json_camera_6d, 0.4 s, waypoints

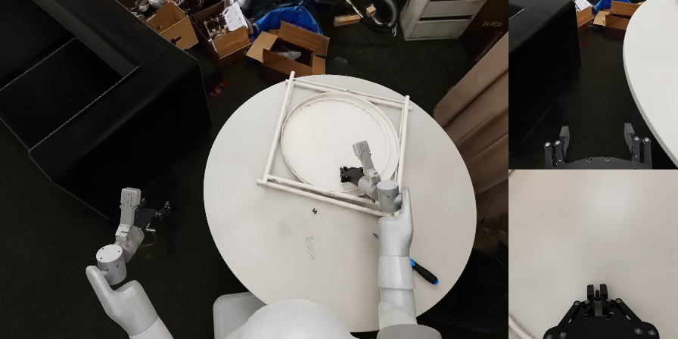R 329 2 1183, -26 -31 91, 93 -33 15, 8. L -312 110 1015, 14 -50 86, 99 12 -9, 71. Camera 1113, 0 -39 -92
{"right": {"position": [0.329, 0.002, 1.183], "rotation": [-0.259, -0.890, -0.377, 0.930, -0.335, 0.152], "gripper": 0.008}, "left": {"position": [-0.312, 0.110, 1.015], "rotation": [0.061, -0.860, -0.507, 0.988, 0.124, -0.091], "gripper": 0.071}}

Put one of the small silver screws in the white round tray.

{"right": {"position": [0.329, -0.001, 1.189], "rotation": [-0.264, -0.889, -0.375, 0.930, -0.337, 0.145], "gripper": 0.020}, "left": {"position": [-0.312, 0.110, 1.015], "rotation": [0.061, -0.860, -0.507, 0.988, 0.124, -0.091], "gripper": 0.071}}
